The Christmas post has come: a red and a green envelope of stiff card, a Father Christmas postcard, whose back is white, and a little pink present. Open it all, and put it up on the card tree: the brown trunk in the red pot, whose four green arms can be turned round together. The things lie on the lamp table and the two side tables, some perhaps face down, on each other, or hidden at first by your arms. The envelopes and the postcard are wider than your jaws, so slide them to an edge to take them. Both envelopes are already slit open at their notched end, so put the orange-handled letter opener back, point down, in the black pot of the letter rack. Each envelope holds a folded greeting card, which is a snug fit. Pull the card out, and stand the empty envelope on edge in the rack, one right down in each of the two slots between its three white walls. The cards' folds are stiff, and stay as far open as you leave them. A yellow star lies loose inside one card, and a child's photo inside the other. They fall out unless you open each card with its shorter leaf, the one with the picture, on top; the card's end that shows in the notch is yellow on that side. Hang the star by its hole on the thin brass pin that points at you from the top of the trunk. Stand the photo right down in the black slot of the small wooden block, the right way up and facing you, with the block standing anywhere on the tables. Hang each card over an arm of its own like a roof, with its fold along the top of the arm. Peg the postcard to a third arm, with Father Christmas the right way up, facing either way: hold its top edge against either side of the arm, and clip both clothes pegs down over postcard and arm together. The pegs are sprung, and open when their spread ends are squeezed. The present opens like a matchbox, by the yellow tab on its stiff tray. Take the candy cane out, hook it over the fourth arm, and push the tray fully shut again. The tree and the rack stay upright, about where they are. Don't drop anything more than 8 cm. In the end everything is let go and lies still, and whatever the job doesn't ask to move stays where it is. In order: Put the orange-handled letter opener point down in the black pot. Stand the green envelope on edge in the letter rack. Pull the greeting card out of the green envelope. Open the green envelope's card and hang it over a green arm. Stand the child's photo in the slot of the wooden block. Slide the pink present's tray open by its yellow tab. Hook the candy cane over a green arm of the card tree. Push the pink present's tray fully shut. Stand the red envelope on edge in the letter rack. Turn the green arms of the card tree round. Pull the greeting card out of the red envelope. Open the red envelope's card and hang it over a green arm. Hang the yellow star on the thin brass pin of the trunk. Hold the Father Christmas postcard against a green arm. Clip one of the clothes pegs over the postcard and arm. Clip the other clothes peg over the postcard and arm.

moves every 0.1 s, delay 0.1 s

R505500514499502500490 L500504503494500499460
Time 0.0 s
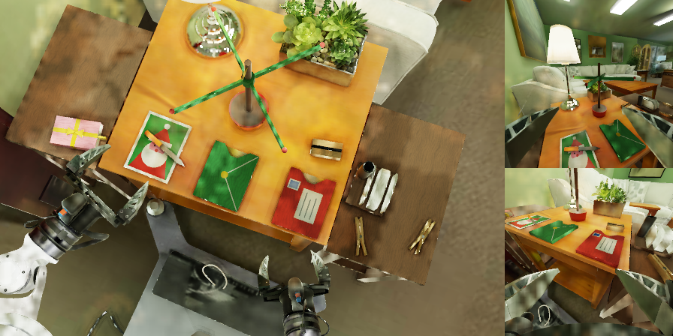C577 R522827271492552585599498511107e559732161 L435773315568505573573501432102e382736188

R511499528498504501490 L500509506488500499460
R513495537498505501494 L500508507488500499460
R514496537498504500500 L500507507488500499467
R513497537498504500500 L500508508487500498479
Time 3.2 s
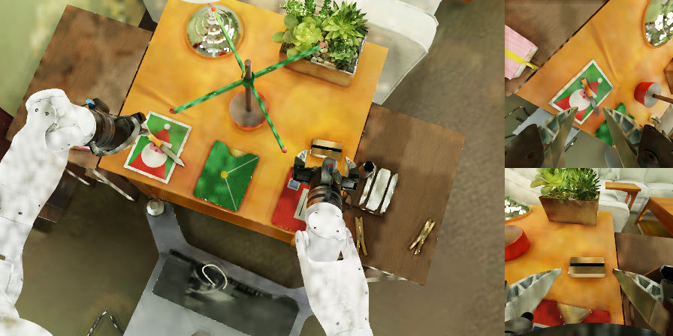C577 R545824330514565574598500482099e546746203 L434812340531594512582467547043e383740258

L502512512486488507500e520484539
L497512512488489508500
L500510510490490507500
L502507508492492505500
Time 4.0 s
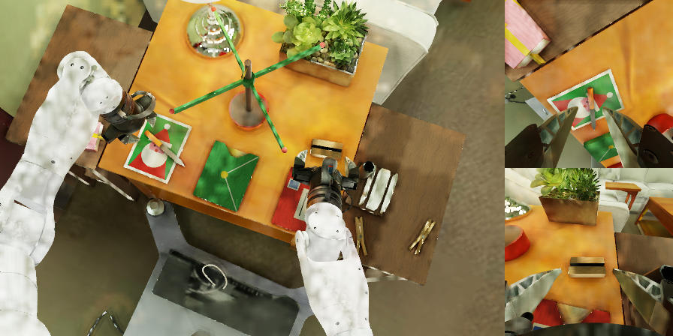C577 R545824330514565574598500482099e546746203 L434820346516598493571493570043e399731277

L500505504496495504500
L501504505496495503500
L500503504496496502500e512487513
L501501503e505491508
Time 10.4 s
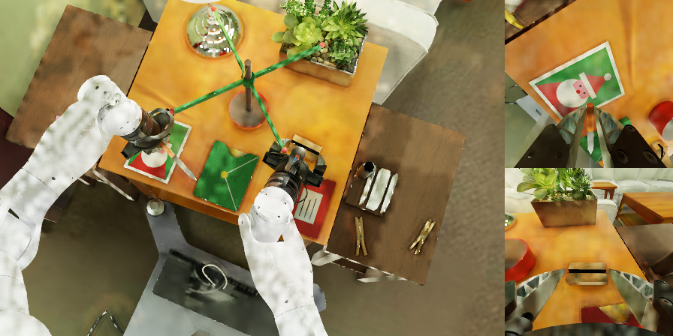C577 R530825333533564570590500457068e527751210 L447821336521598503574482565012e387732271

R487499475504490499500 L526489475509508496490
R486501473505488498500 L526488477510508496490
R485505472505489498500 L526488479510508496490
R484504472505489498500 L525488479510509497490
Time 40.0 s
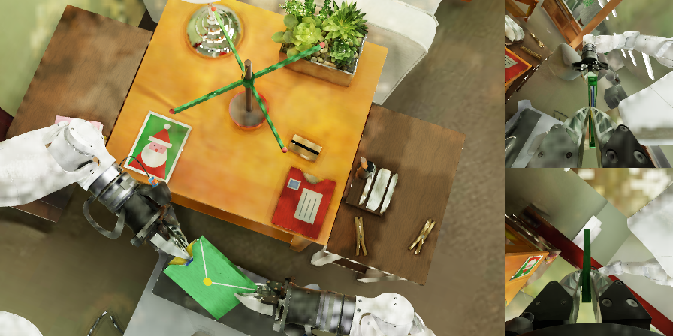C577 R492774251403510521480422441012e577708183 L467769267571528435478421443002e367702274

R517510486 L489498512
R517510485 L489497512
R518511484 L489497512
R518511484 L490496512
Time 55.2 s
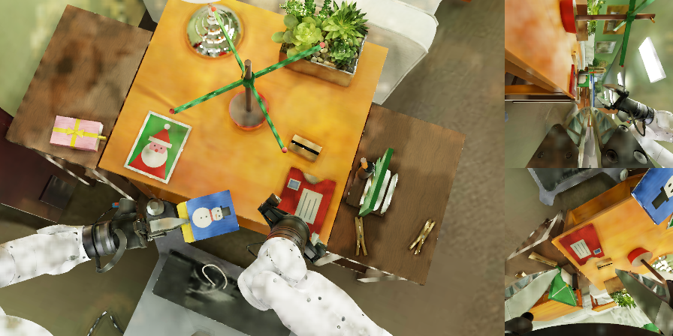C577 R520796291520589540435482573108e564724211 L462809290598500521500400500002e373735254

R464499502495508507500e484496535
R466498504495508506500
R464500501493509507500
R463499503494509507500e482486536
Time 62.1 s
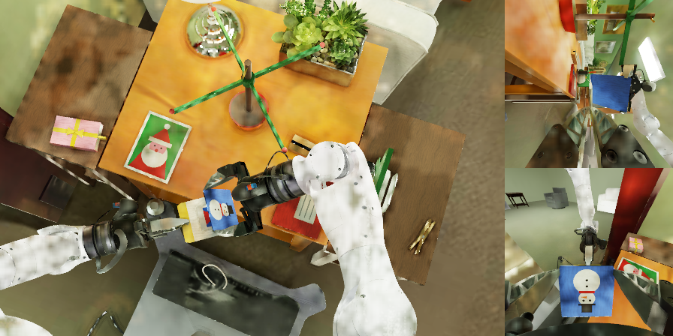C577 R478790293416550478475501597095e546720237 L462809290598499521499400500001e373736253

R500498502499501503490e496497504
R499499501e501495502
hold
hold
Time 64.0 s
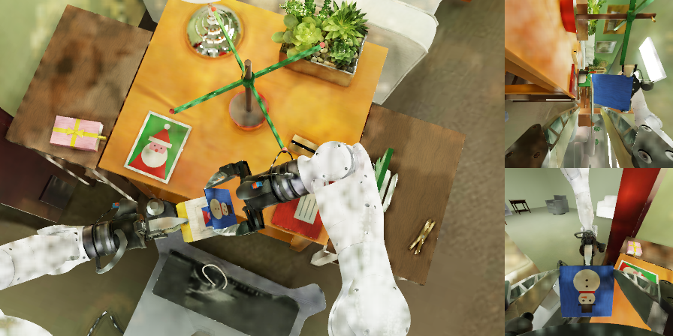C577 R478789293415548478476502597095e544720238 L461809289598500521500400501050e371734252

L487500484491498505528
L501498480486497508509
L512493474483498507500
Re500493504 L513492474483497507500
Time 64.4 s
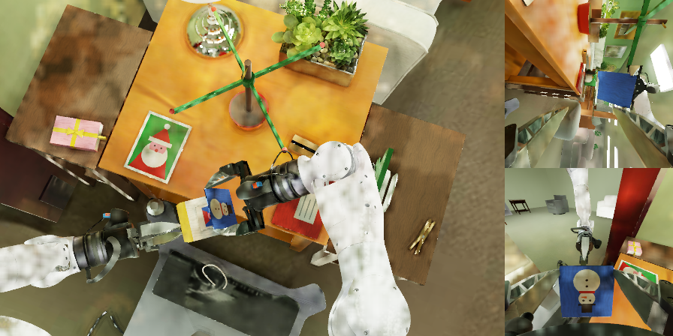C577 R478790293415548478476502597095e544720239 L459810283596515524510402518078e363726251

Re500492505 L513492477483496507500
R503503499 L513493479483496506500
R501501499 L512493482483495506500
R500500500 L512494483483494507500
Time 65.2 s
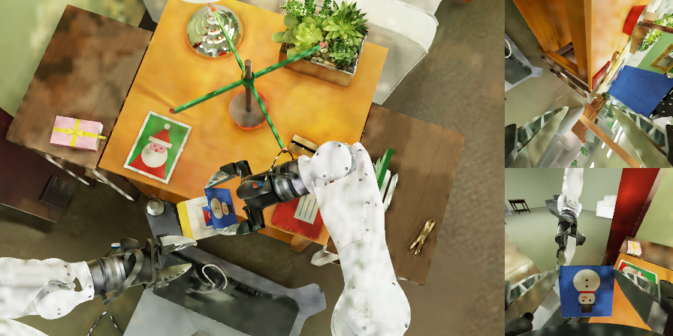C577 R478790294415548478476502597095e544718240 L466808270585547525522427565078e355710252

Re500492505 L510492496485492505500
R503503499 L509494499485491505500
R502501499 L509492502485490504500
L508492504485490505500
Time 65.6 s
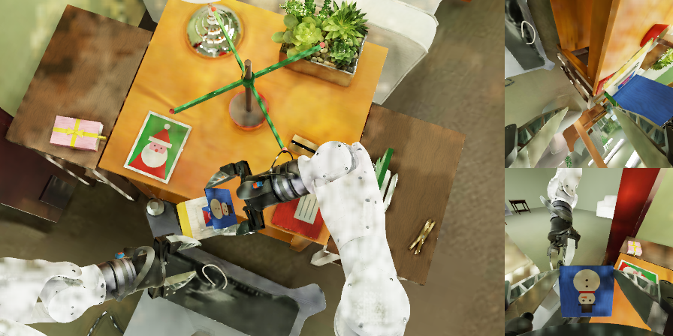C577 R478790294415548478476502597095e544716240 L469806269577560524517446582078e353708250

L507492508486490505500
L506492510486490504500
L500494514484486505500e498536429
Re499494504 L496494521483484506500e507541431
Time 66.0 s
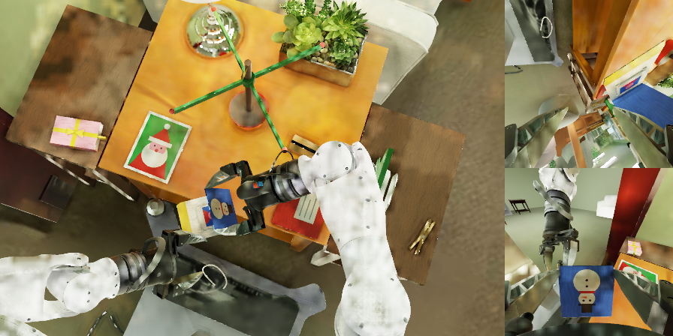C577 R478790294415548478476502597095e545715241 L472805270569569519511464592078e354714240

Re499494504 L494492527483482505500e516541445
R501503498 L497490529486484504500
R499501499 L499491528488487503500
L500491528491489502500e522529496
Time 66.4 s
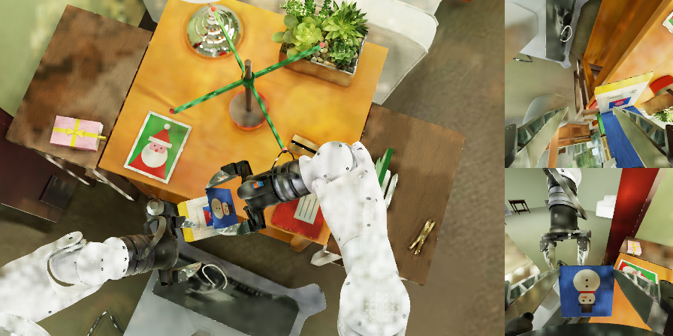C577 R478790294415548478476502597095e545714241 L469803280558580515491488599078e360729226

L499493525493491502500
L499495520495493502500
L500496517496495501500e516517500
L500497513497496501500e517517495
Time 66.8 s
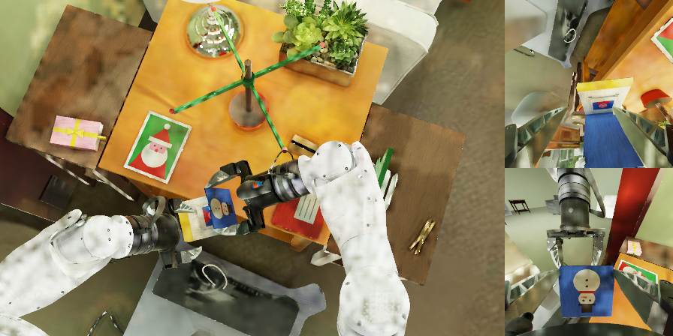C577 R478789294415548478476502597095e544714242 L469802286554583513483496598078e366736226

Re498494504 L500497512497495500500
Re498494504 L500497510498496500500
R503504499 L499498509498497501500
R501502499 L499498508497497501500e515512498
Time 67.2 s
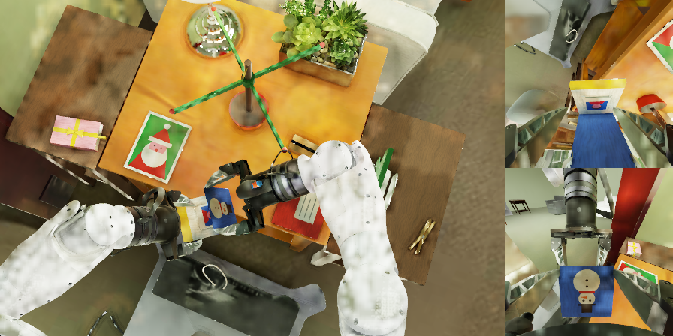C577 R478789294415548478476502597095e544713242 L468801289553584513478499598078e370740225

L500498508497497501500e518515496
L502498507
L501498505
L500500502
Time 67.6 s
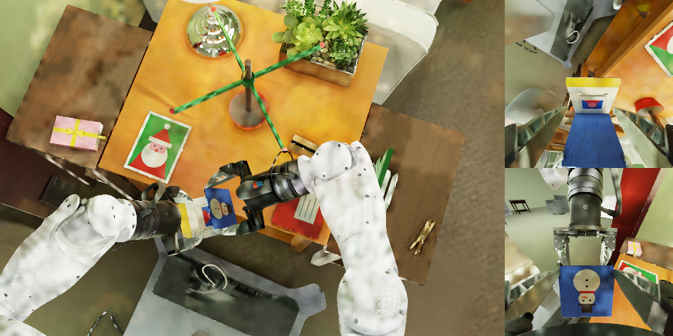C577 R478789294415548478476502597095e544713242 L468801291552585512476502597078e374743225

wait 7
L505505503501500499495
L509510504501500499495
L509512502
L507510502e519512491
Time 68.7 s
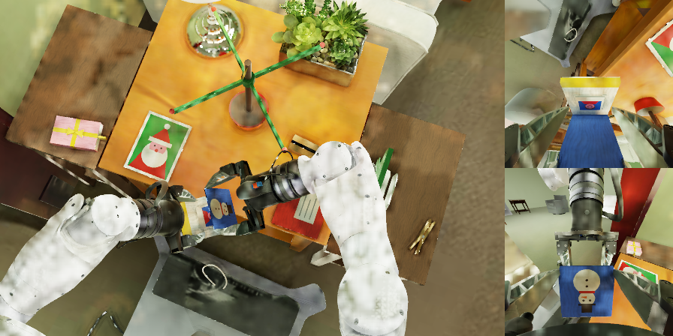C577 R478790294415548478476502597095e544713242 L470804292553584513475501597073e377745224

L506508502e520512488
L506506500
L503505501
L502506500
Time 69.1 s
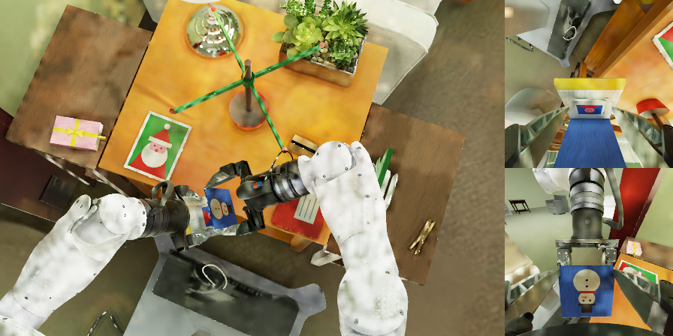C577 R478790294415548478476502597095e544713242 L472806293553584513475501597073e382748222

L503507500e509504493
L502507500e509505492
L502503499500500499460
L500501500500500500460
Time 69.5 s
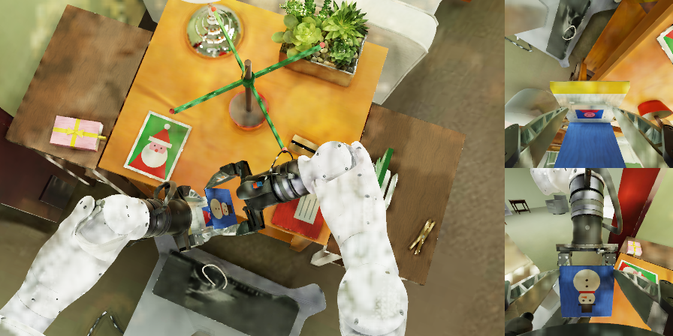C577 R478790294415548478476502597095e544713242 L473809293553584513476501597057e384749221

L499501499500500500460
L499500500500500500460
L499500499500500500460
L500500499500500500460
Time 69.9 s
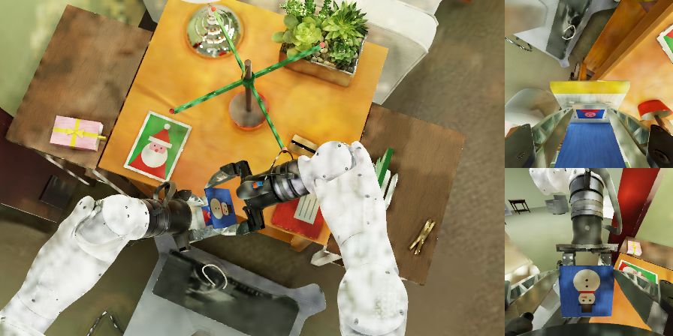C577 R478790294415548478476502597095e544713242 L473809293553584513476500597054e384749221

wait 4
L498494500
L497487499
L484483496
L473483493
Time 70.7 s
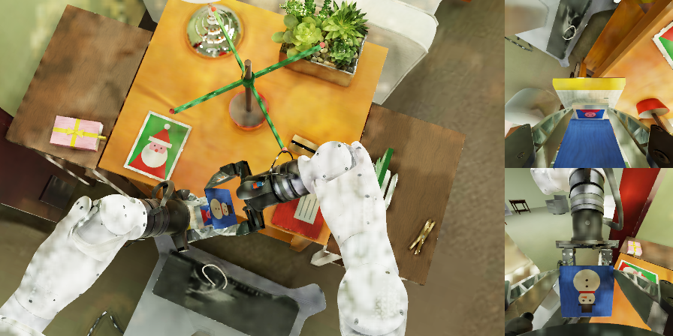C577 R478790293415548478476502597095e544713242 L469803292553584513476501597054e382748219

L478490495e493494485
L484494497502498499490e500497478
L486493498504497497490
R513502493504506499490 L493500502508495495490
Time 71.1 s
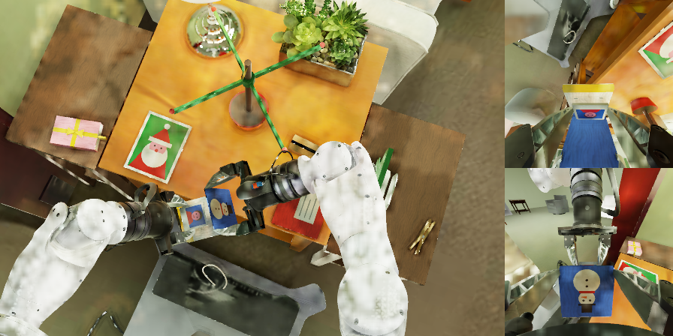C577 R478790293415548478476502597095e548711240 L463801291554582517474498597054e381746212

R525504486507512498490 L504506507511494493490
R526502482504510498490e545476471 L506508502506495494490
R523498483505510498490e537476470 L506510504507495494490
R528497485507512496490 L510510509511493492490
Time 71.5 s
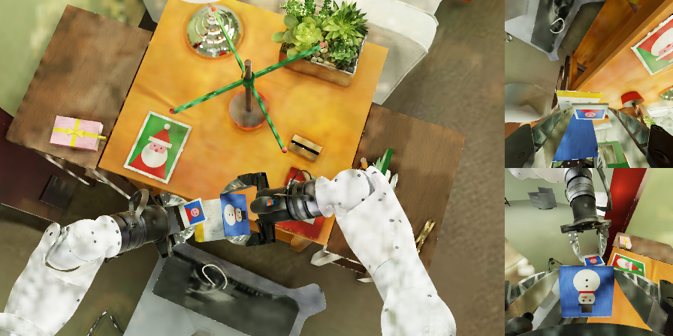C577 R486790290414552496491492599095e562705229 L465802295560573533466486593053e385744200

R525498486504509497490 L508510502506495494490
R522494490505509498490 L508511501507495495490
R527491494508512496490 L510509509511494493490
R524493494506510497490 L508512501506496494490
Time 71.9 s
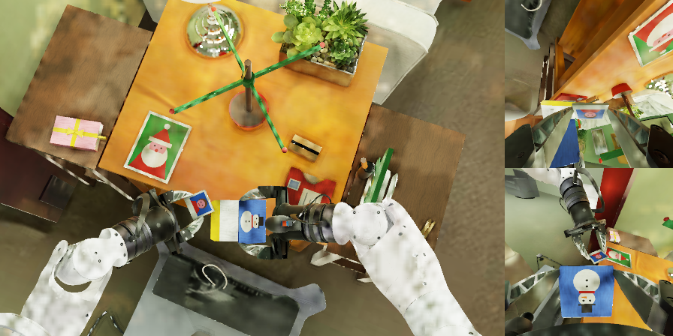C577 R499789286419556517508483598095e573697214 L469806299563560549456476587053e392744192

R521488496506508498490 L507511503506495494490
R527486500508510496490 L510509508510494493490
R526488501507510496490 L509511502507495494490
R522485503506508496490 L508511503507496495490
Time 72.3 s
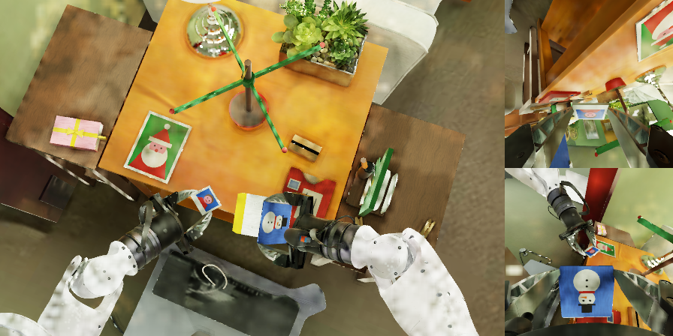C577 R508785286425558531519474595095e578693201 L472808301564549559448471581053e397744189

R525481507507509495490 L509509507509495494490
R526481509508509495490e505496468 L509510505508495494490
R523480511508508495490 L509510505508495494490
R523477515508508495490 L509510506508495494490
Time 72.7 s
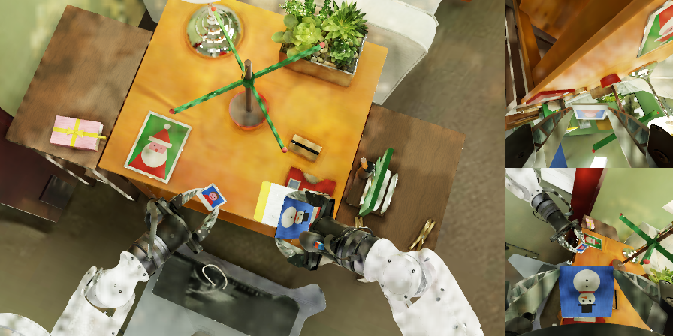C577 R518779289434560545527463589095e580691190 L475811304563535570440465572053e402746189

R524475517509507495490 L510511507508496494490
R522475520509506494490 L510510507509496494490
R521476522508506494490 L510510507509495494490
R519475523508506494490 L511510506508495494490
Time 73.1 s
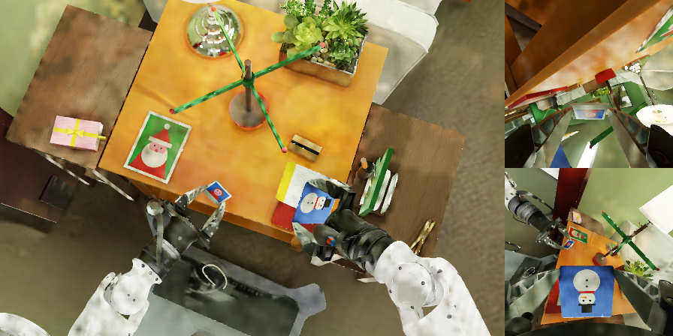C577 R529768298445559559532449580095e581689184 L478814308559517579431461561053e408750194

R512484515505504496490 L508507504504497496490
R509485517505503497490 L508507505505498496490
R512482523507503495490 L508506507508496495490
R515477529508503494490 L510510508508495494490
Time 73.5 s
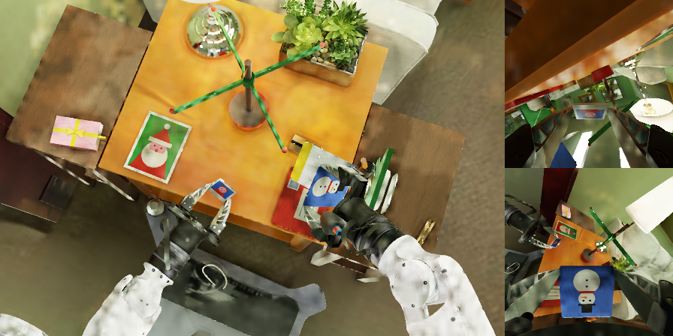C577 R533763304451557565532442575095e581688183 L480816310556507582426460554053e413753200

R510485519505502496490 L508507505505498496490
R507487521505502496490 L505505502
R507486528506502495490 L501501501
R508481534508502494490
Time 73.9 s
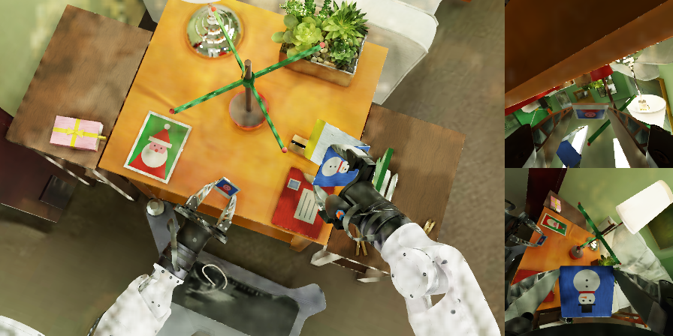C577 R536757314457555571531435569095e581687187 L483818311555502584423461551053e417755206

R506488522506502496490
R502492523505501496490
R501492531506500495490 Le492501504
R498490537508500495490e496506526 Le491501504
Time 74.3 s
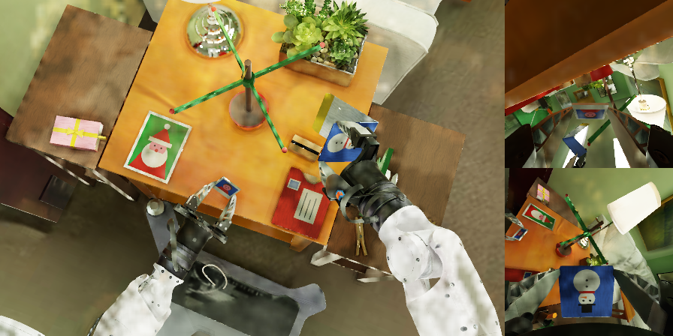C577 R538751327462550578526425561095e580687194 L482818311555502584423461551053e416755207

R500495523505500497490e498507515 L502500499
R499499508509490483490
R501500502516479466490
R499500500519476461490
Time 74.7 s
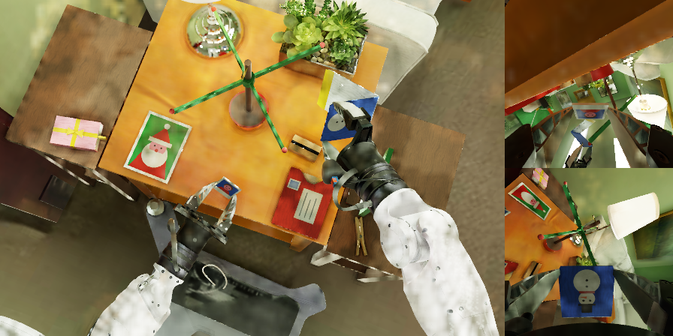C577 R539750331464549579487413548095e580687198 L483818311555502583424461551053e415755207

R498500500518476462490
R497501499518475462490
R498500500518475462490 Le493501504
R501501499518476462490 Le492501504
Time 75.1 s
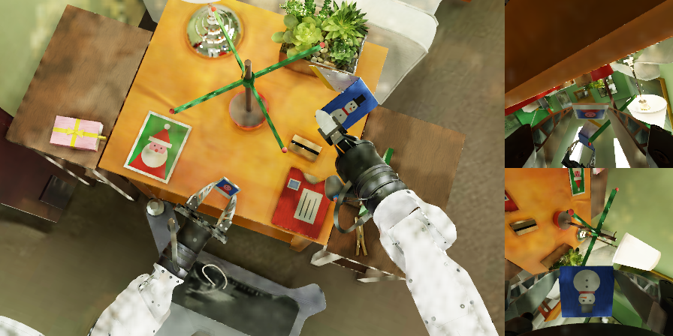C577 R538750331463549579429431509095e580685199 L482818311554502584423461551053e414755208

R501500500519476461490 L502500499
R501501501519477461490e500499501
R500501500518477462490e500499502
R495501515513486477490
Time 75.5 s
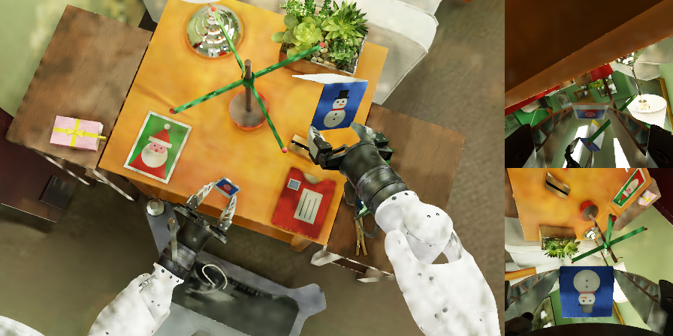C577 R538750332463548580407480469095e579684202 L483818311555502584423461551053e413755208

R492502529508495491490
R487504535507498495490
R492504523504499497490
R489508521504498498490
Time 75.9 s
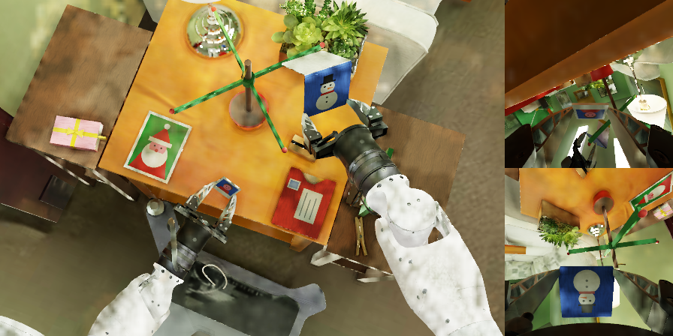C577 R534751342464544582407490465095e576686211 L483818311555502584424461551053e412755209

R487510527506498497490 Le494500503
R482514528505497497490 Le493500504
R487510520503498498490 L502500499
R490509515503499499490 L502500499
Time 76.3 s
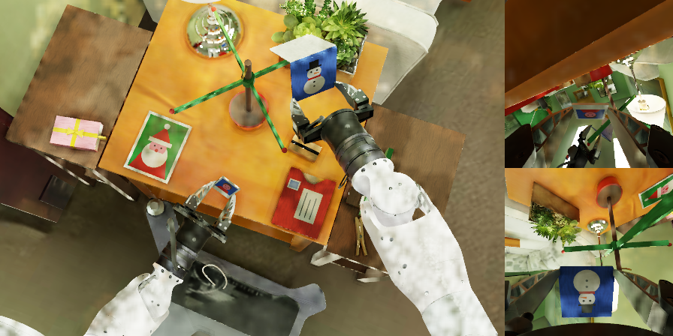C577 R529755351463540584408494461095e572689219 L483818311555502584423461551053e411755209

R490509514503499499490
R489511512502498499490
R491508510502498499490
R494506508502499499490
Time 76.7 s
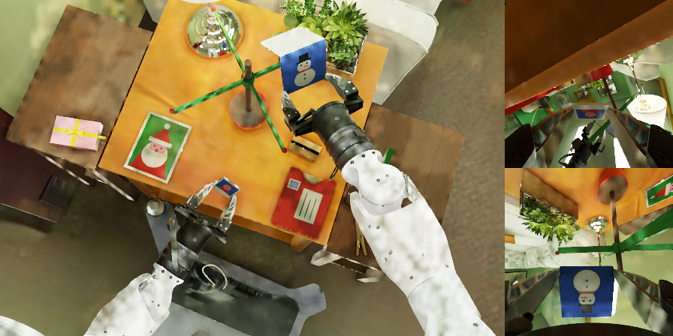C577 R525758356461537584409497459095e569692225 L483818311555502584423461551053e411755209

R495505507
R495505506501500500490
R496504505502499500490
R496504505 Le494500503
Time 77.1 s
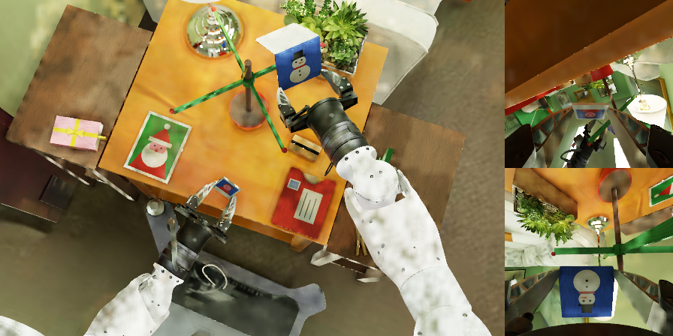C577 R523760358461536585409498458095e567694227 L483818311555502584423461551053e411755210

R497504505 Le494500504
R496503504501500499490
R498502502
hold
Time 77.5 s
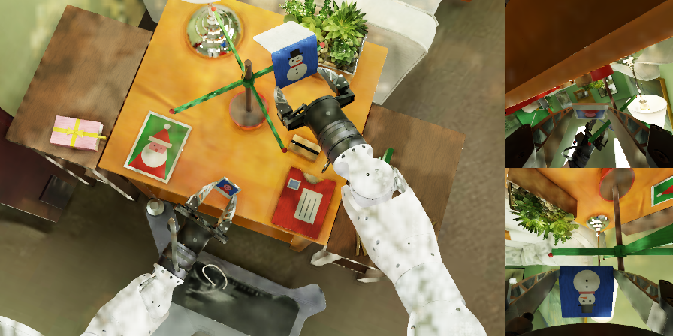C577 R522761359461535585409499458095e566695229 L483818311555502583424461551053e410755210

hold
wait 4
R502510500496500499490
R504520500493500498490
R503529502492500497490
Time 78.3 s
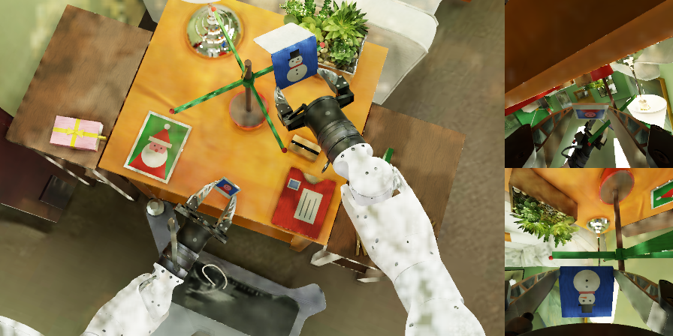C577 R523765359461540583409499458095e564696230 L483818311555502584424461551053e410756210

R502534503491500496490
R500522501494500497490
R501517502496500498490
R502520502495500498490
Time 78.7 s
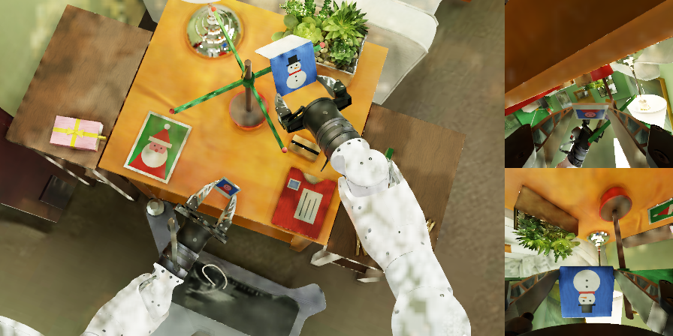C577 R524776360464550579409499458095e560698234 L483818311555502584424461551053e410756210

R501523501494500498490
R500513501497500499490
R501510501498500499490
R501511500
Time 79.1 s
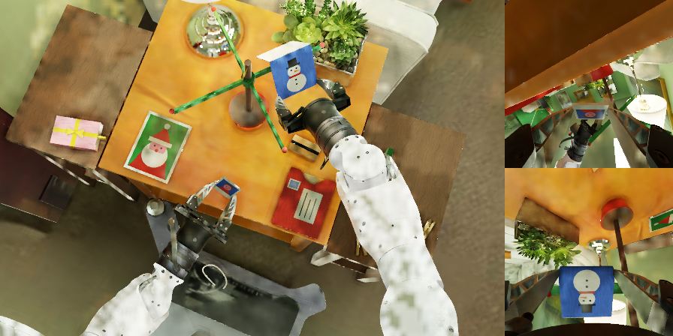C577 R524781361464554577409499458095e558700236 L483818311555502584424461551053e410756210

R500512500498500499490
R500510500
R499506500498500500490
R500505500
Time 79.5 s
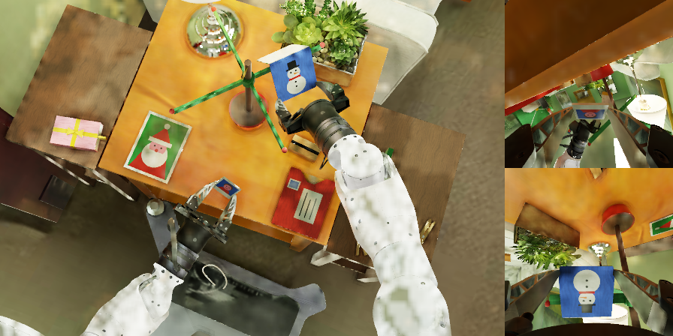C577 R524785361465556575409499458095e556702237 L483818311555502584424461551053e410756210

R500505500
R500507500
R499507499
R499504499
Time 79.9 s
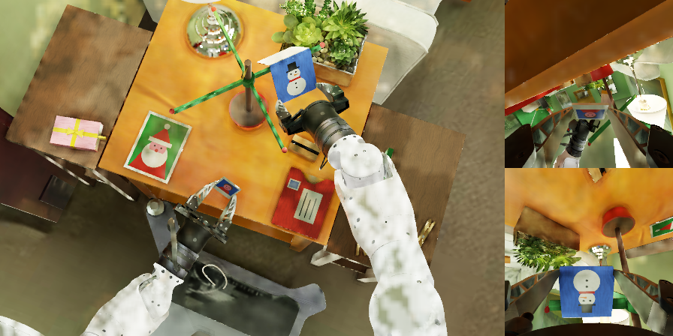C577 R524788361465556575409499459095e555703238 L483818311555502584424461551053e410756210

hold
hold
hold
R500500500500500500515
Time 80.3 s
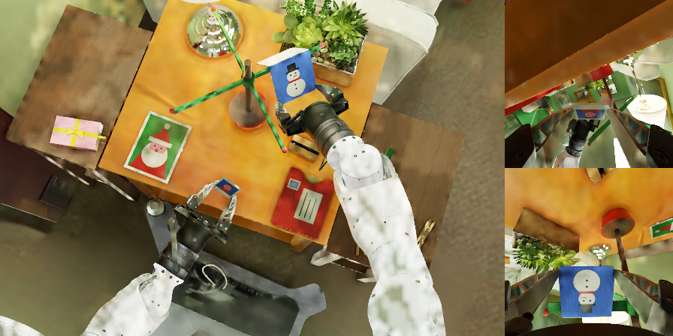C577 R524788361465556575409499459096e555703238 L483818311555502584423461551053e410756210

R500500501500500500515
R500500500500500500513
hold
hold
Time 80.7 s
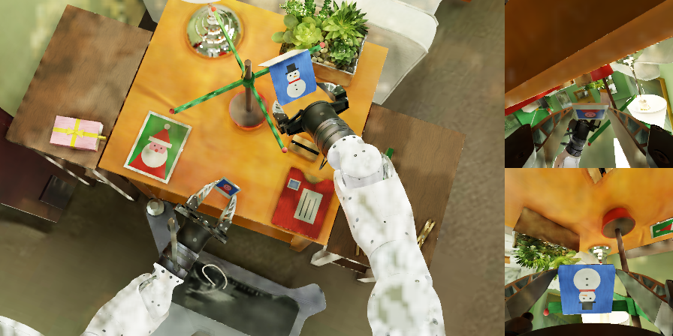C577 R524788361465556575409499458108e556702237 L483818311555502584423461551053e410756210

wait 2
R505492489
R511484478
R520486473499501502472
R523494472497502504472
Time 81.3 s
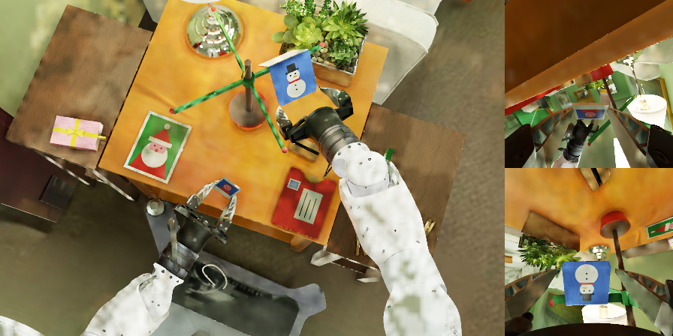C577 R530784352465556575409497459090e563698231 L483818311555502584423461551053e410756210

R524499473496502504483
R523500472495502505500
R521502471494503506500
R521504469494504506500
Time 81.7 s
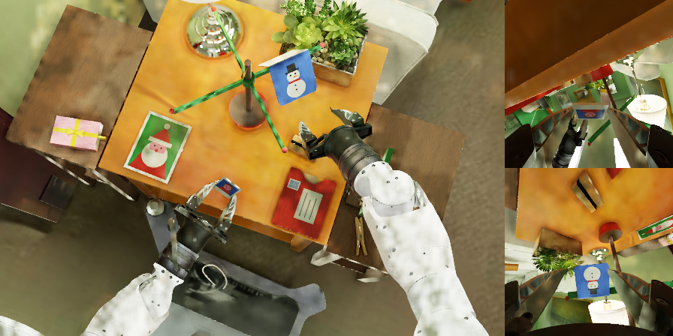C577 R538785341463559572408487463081e570695223 L483818311555502584423461551053e410756210

R513502480496502504500
R507504477495503504500
R502505470493505506500
R503508463491506507500
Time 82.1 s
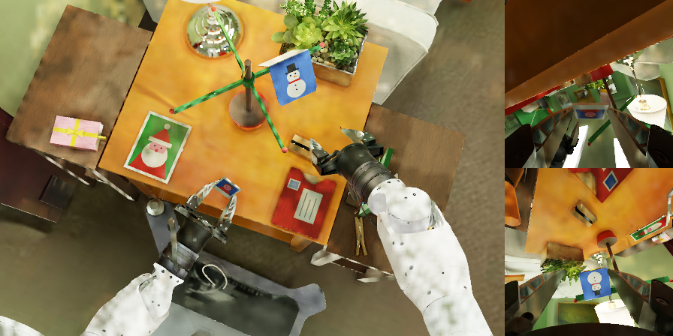C577 R541786332463562569407479469081e573694216 L483818311555502584423461551053e410756211

R501504478495504504500
R491505482495505504500 Le495500503
R481507477493507505500 Le495500504
R476510471492507506500 L502500499
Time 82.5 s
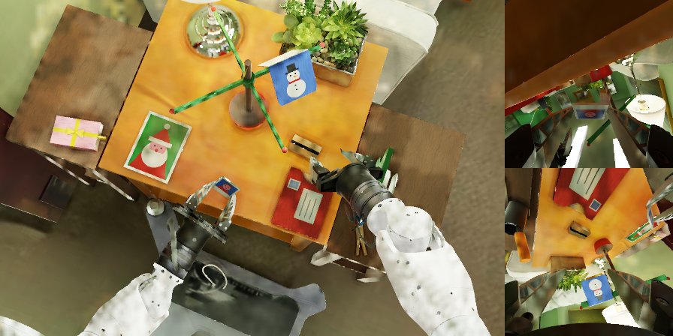C577 R539790322465566567407470480081e576693210 L482818311555502584423461551053e409756211

R484505483495504504500
R481506486495505503500
R475508485494508503500
R464510480493507505500
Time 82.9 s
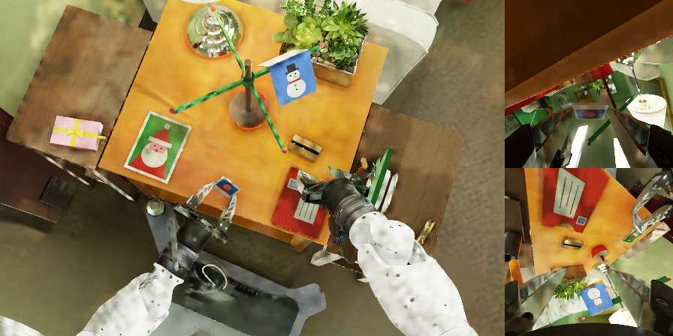C577 R531793315468569565407464492081e577694207 L483818311555502584423461551053e409756211

R474506487496504503500
R474505490496505502500
R470507491494508503500
R459509488493508504500
